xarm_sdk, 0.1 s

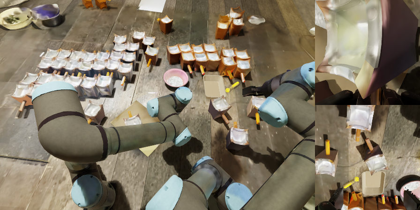R 377 -371 400, 46 1 -89, 0 100 1, 88. L 392 2 93, 8 24 -97, -29 -92 -25, 14. Camera -101 21 1009, 55 2 -83, 5 -100 1
right.set_servo_cartesian([376.9, -370.9, 400.0, 179.1, 27.4, 179.8])
right.set_gripper_position(850)
left.set_servo_cartesian([391.6, 2.4, 93.0, -165.5, -0.2, -17.5])
left.set_gripper_position(135)

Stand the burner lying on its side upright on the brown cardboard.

left.set_servo_cartesian([392.7, 13.5, 90.8, -161.4, -0.5, -11.7])
left.set_gripper_position(0)
